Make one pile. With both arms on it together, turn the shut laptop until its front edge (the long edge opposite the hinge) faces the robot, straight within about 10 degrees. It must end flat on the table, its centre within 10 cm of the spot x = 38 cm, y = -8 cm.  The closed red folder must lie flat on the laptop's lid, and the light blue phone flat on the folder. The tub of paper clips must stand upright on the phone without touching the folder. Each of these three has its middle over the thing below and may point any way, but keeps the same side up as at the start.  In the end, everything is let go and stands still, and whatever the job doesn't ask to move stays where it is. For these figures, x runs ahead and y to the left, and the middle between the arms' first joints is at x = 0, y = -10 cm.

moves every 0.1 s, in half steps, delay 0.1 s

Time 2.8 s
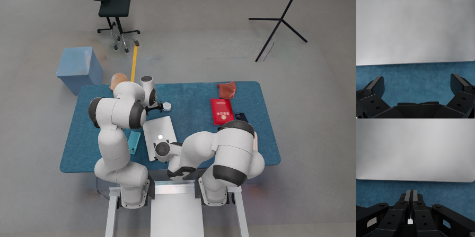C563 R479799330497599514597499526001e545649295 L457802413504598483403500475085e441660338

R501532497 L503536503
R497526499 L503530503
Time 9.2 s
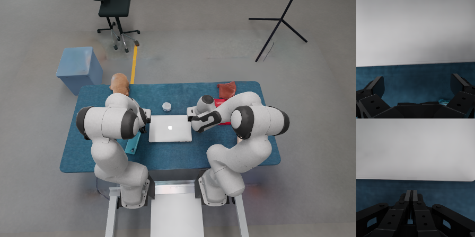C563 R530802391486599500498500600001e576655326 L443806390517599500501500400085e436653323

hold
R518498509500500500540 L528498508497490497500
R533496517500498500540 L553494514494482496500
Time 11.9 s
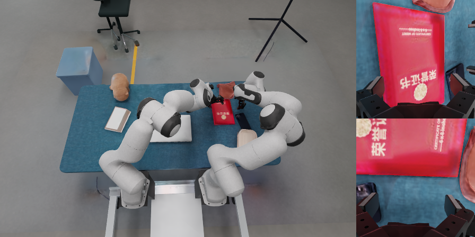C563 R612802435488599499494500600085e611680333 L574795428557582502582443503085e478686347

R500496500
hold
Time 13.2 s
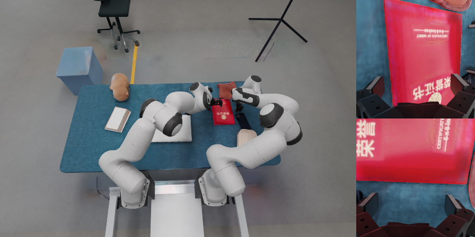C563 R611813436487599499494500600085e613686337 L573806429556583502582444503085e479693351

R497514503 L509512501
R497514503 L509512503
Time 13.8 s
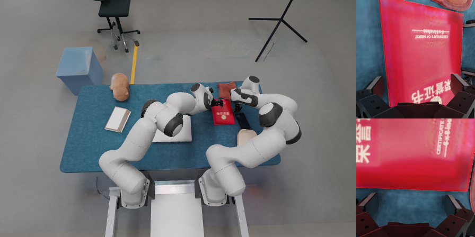C563 R609815436487599499494500600085e613687339 L576808429557582502582443503085e481696351

R487502500 L515496501
R484500501 L518490503
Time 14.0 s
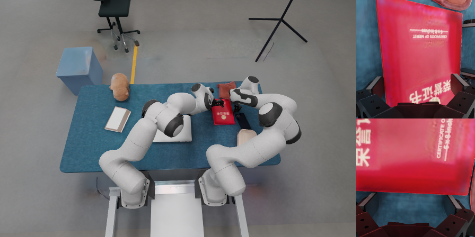C563 R608815436487599499494500600085e613687339 L576808429557582502582443503085e481696351

R484486501 L520476502
R481472500 L523462501
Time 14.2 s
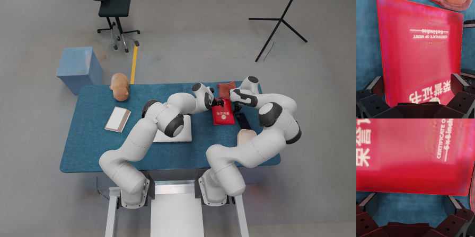C563 R608814436488599499494500600085e613686339 L577807429556583502583444503085e481696351

R477452499 L523444499
R472444497 L520438498
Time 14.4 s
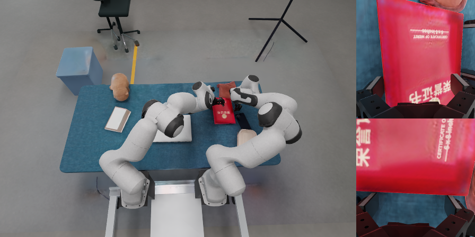C563 R609811436489599500494500600085e612684338 L577803430556583502583444503085e481694350

R471466495 L520458496
R471494495 L520484496
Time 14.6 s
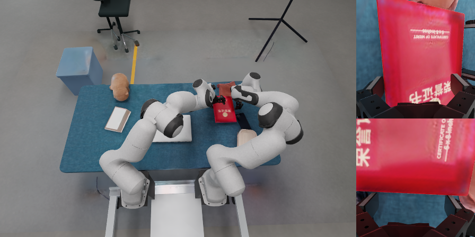C563 R609805436490599500494500600085e610681336 L577798430556583502583444503085e480692349

R472512497 L520498498
R473508501 L521494501
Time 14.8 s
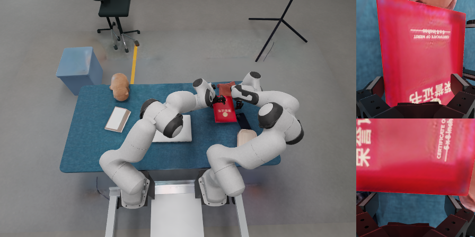C563 R609804436489599499494500600085e610680335 L577798429556583501583444503085e480691349

R475502502 L523486501
R475504500 L523488499
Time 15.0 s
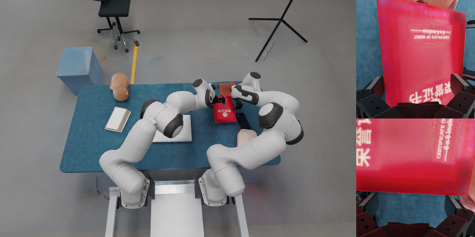C563 R609805436489599500494500600085e610681335 L577798429555583502583444503085e480691349

R473504501 L523490499
R473504501 L523490499
R451502491 L499488490
R427500484 L477486482
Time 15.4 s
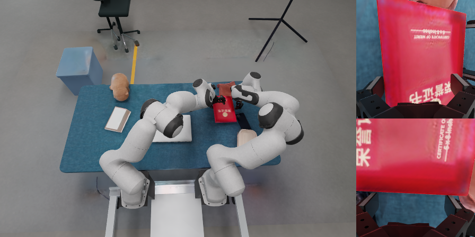C563 R609805436489599500494500600085e610681335 L577798429556583502583444503085e480691349

R391494469 L439482469
R374492462 L422478462502500493500
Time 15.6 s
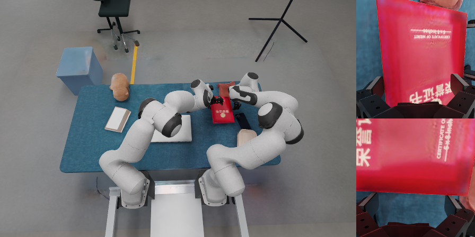C563 R604804435489599499494500600085e609679335 L573799428555583502583445503085e479688348

R361492455 L410480456502500493500
R360494453 L407480455
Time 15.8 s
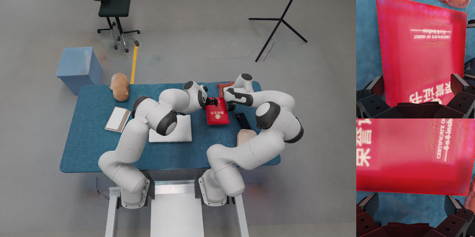C563 R591803430489599499493500600085e605674334 L560797423556583502583444503085e471680346

R360496453 L410482456
R361496455 L410484456
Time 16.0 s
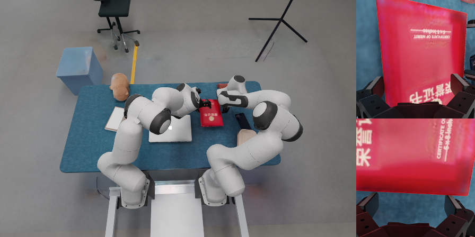C563 R579802426489599499493500600085e600670333 L548797419556583502583444503085e465673344

R361498455 L408486459
R361500455 L410486458501502496500
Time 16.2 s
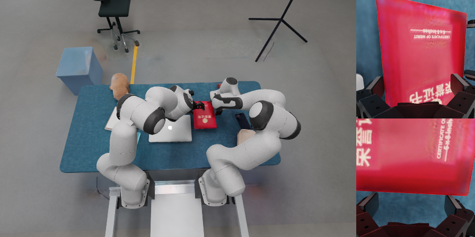C563 R567802421489599499493500600085e596667333 L536796414556583502583444503085e459668341

R363502455501502504500 L410486458
R364502457 L411488460
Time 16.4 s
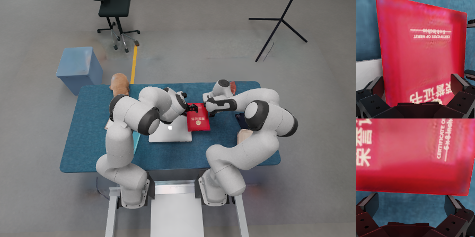C563 R555802417489599499494500600085e591665333 L524796410556583502583444502085e454663338

R364502457 L411490460
R364502457 L411492460
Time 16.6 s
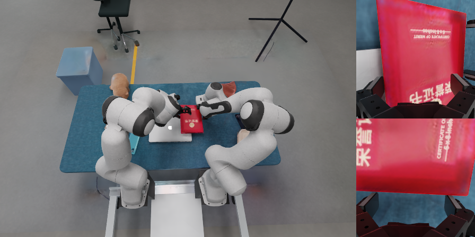C563 R543802412489599499494500600085e586663334 L512796406555583502583444502085e450660334

R364502457 L411492460
R364502457 L411492460500502494500
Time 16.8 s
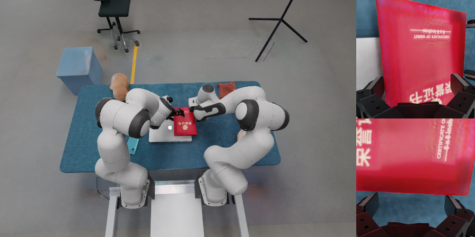C563 R534802409489599499494500600085e583662336 L503797402555583502583445502085e447658331

R371504460501502502500 L420494463500502494500
R381506465 L431496468500502494500
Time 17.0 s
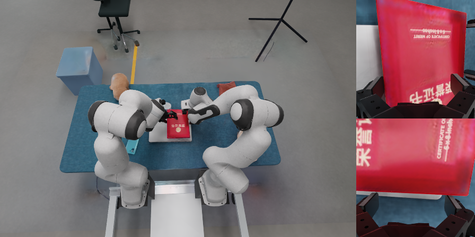C563 R519803403489599499494500600085e576661338 L488797397556583502583444502085e442655327

R417520479 L467510482
R446530490502502506500 L495520491
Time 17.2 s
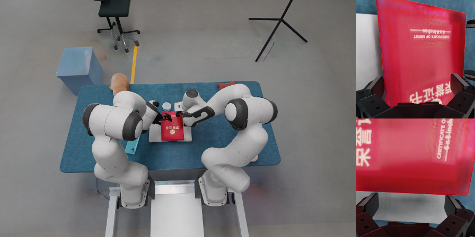C563 R510804400490600499494501600085e572661340 L479798393556583502583444502085e439654325

R470532499502502506500 L521522501
R473524502502502506500 L525518505
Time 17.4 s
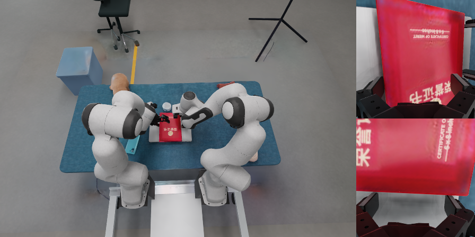C563 R509806399491600499495501600085e570662342 L477800392556583502583444502085e439654326

R474508504 L525504506
R473500502 L525496505
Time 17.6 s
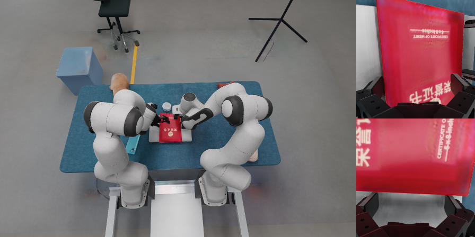C563 R509809399490600499495501600085e570664345 L477803392556583502583444502085e439655329

R475498502502500506500 L525492505
R475498502502500506500 L524492503
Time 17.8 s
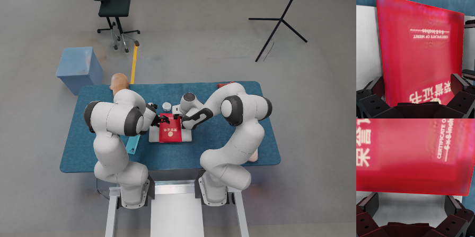C563 R508810399490600499495500600085e570664345 L477803393556583502583444502085e439655329

R475498502 L524494503
R475498500 L524494503
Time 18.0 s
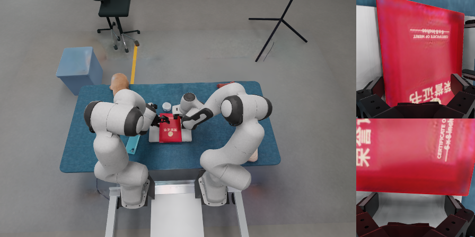C563 R508810399490600499495500600085e570664345 L477803393556583502583444502085e439655329

R475496500 L524494503
R475496500 L524494503
R490498501 L509494503
R504498501 L494494502
R517494501 L482490502
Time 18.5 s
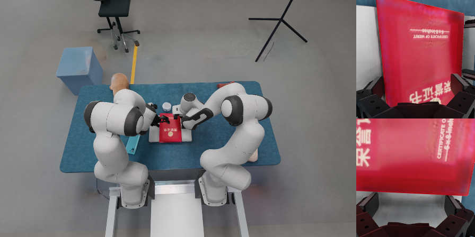C563 R509810399489599500495500600085e570664345 L477803393557582502582443502085e439655329

R526492502 L469488502
R525462505 L474462498
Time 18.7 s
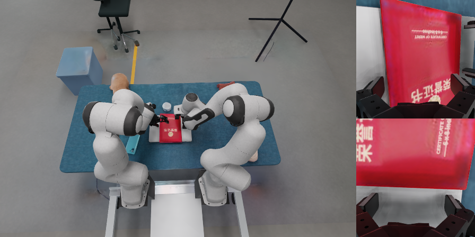C563 R510809399488599500495500600085e572664344 L475803393557582501582443502085e439655329

R518434504 L480440496
R542428513499500496500 L446446478501506516500
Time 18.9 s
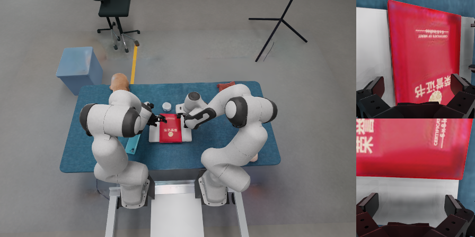C563 R513805400488599500495499600085e573662340 L472799393557582502582443501085e437653324

R566442520500500494500 L408472459503512535500
R579458529500500494500 L388498447501514542500
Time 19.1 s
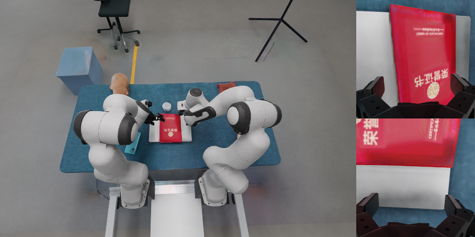C563 R519798401490600500495499600085e573658333 L465794390551586501586449498085e435650316

R580462531500500494500 L391498452502514539500
R576468532499500492500 L388508455502514537500
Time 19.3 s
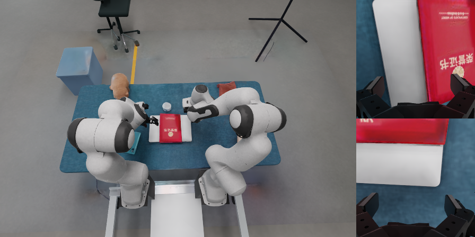C563 R527794404492600500496499600085e575656328 L454793384537593499593463493085e434649309

R576474534500500494500 L388514453504512539500
R573484531500500494500 L396520454504512537500
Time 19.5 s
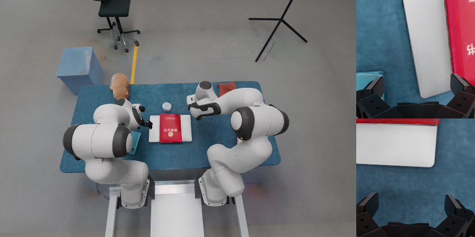C563 R536791408495600500496500600085e575655325 L442795380524597499596476487085e433648304

R568488528500498494500 L402522459503512535500
R550492524500498494500 L427518469502508525500
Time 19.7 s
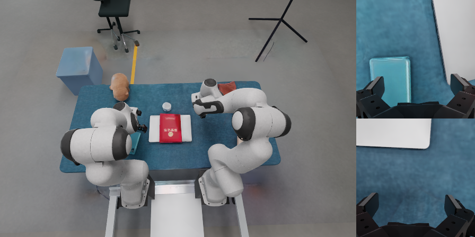C563 R542790410497600500496500600085e576655324 L434796376514599500598486484085e432648301

R538494519 L445512480502504518500
R516498510 L479504492501502508500
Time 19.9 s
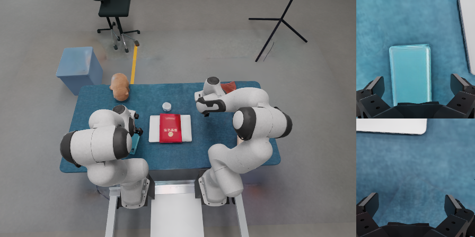C563 R549789413499600500495500600085e577655324 L424799372503600500598497480085e432648301

R504500505 L494500500
R497500503 L502498506
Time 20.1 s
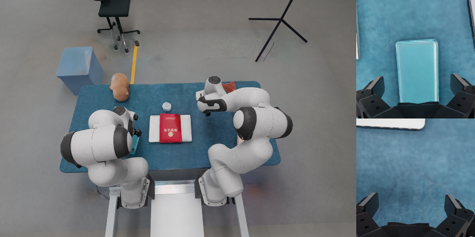C563 R550788413500600500495500600085e578655324 L422799371500600500598500479085e433648301

L503498503
hold
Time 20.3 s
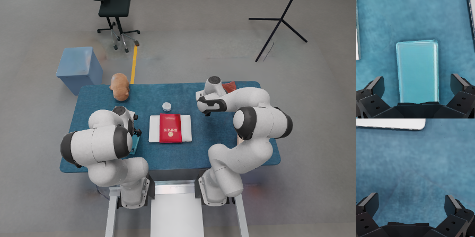C563 R550789413499600499495501600085e578655324 L422799371500600500598500479085e433648301

hold
hold
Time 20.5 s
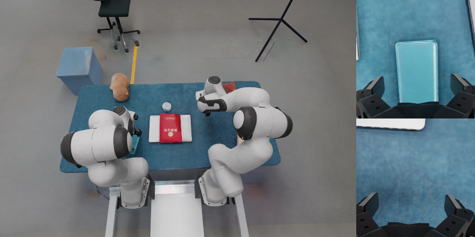C563 R550788413499600500495500600085e578655324 L422799371500600500598500479085e433648301

hold
hold
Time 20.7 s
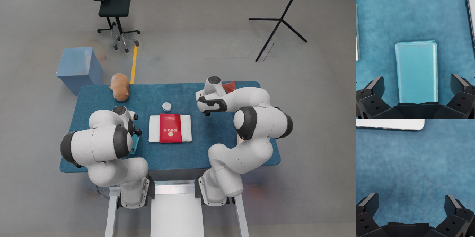C563 R550788413499600500495500600085e578655324 L422799371500600500598500479085e433648301

hold
L501526502
L503552501500498500500
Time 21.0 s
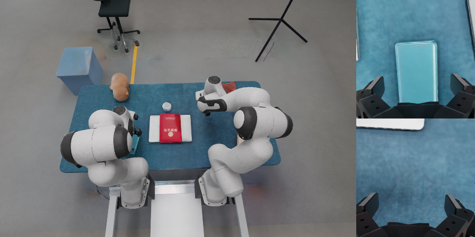C563 R550788414499600500495500600085e578655324 L422799371500600500598500479085e432648302

L503568503
L501562504
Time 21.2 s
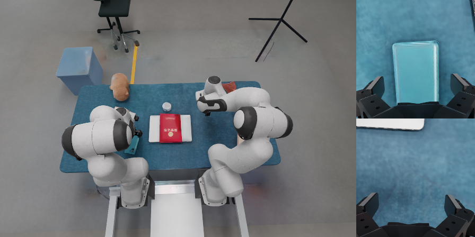C563 R550788414499600500495500600085e578655324 L423805371501600500598499480085e431649310

L497540505
L497532503
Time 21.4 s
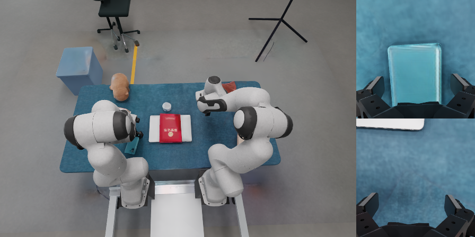C563 R550788414499600500495500600085e578655324 L423811371501600500598499480085e429651319

L499518503501498502460
L501508502501498502460
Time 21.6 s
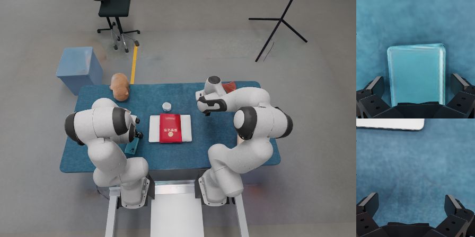C563 R550788414499600500495500600085e578655324 L423814371500600500598500480083e427653323

L503500501500500500460
L500500500500500500460
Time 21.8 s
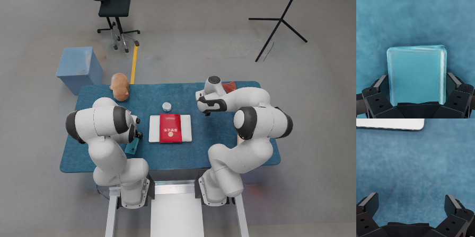C563 R550788414499600500495500600085e578655324 L423814371500600500598500481072e427653324

L500486500500500500460
L501470502500500500460
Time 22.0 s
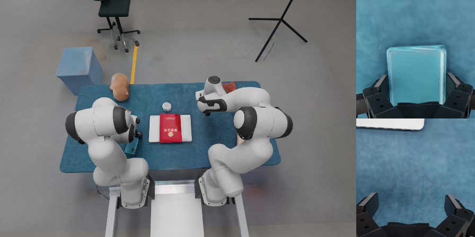C563 R550788414499600500495500600085e578655324 L423814371500600500598500481071e427653324

L500446500500500500460
L498436494
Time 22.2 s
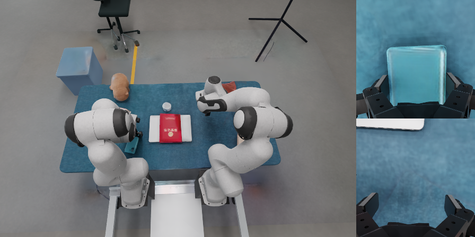C563 R550788414499600500495500600085e578655324 L423810372500600500598500481071e429651318

L500448494
L501464496
